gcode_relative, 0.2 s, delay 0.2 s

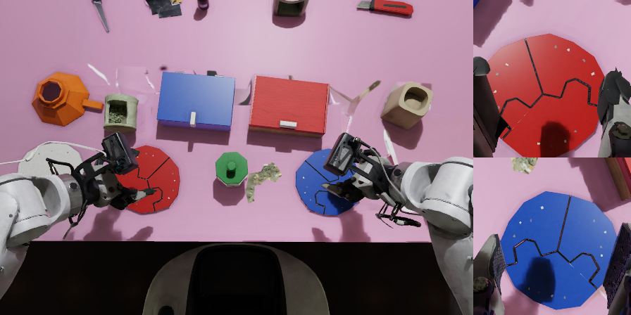R 353 -190 113, 26 59 -76, 88 -47 -6, 77. L 335 198 101, 34 -64 -69, -86 -50 4, 70. Camera 229 3 925, 17 0 -98, 2 -100 0

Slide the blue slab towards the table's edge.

T1 G91 G1 X-4.5 Y2.1 Z-3.8 A-0.3 B0.3 C1.9 S70.2
T2 G91 G1 X0.0 Y0.0 Z0.0 A-0.1 B0.0 C0.1 S70.2
